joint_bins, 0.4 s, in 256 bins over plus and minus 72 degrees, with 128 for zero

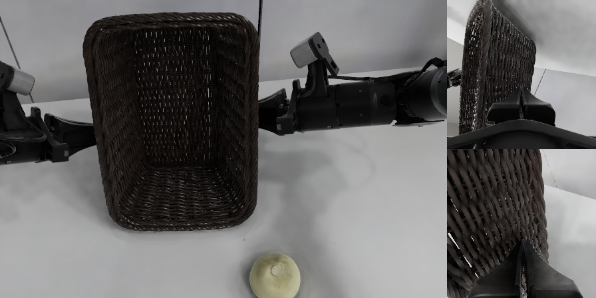R joints 1 133 -81 -87 -63 73, 481 -105 118, 34 90 -29, 77 -44 -47, 0. L joints -3 135 -86 91 -60 -74, 493 95 107, 29 -88 -38, 79 44 -41, 0. Camera 5 11 613, 64 -12 -76, -18 -98 0

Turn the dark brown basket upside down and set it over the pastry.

129 128 128 128 128 128 0 124 128 131 120 130 133 0
